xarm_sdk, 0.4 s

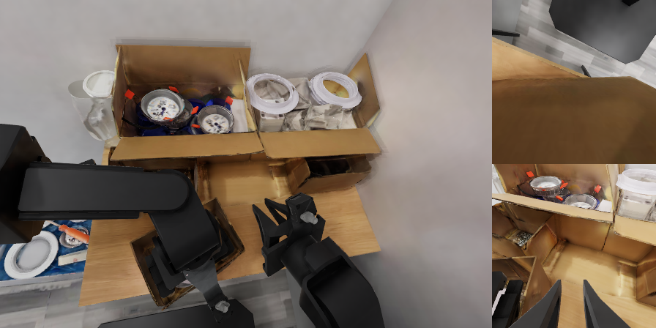R 348 -241 141, 85 32 -42, 35 -94 1, 22. L 290 -115 39, -7 3 -100, -43 90 5, 83. Camera 237 -144 503, 47 -19 -86, -14 -98 14
right.set_servo_cartesian([347.7, -240.5, 141.1, 179.1, -65.2, 21.5])
right.set_gripper_position(190)
left.set_servo_cartesian([289.5, -114.7, 38.9, 177.0, -2.9, -154.6])
left.set_gripper_position(707)

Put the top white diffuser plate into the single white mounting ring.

right.set_servo_cartesian([347.7, -240.6, 141.0, 179.1, -65.2, 21.4])
right.set_gripper_position(199)
left.set_servo_cartesian([291.2, -114.4, 92.9, 177.3, -3.9, -154.7])
left.set_gripper_position(672)
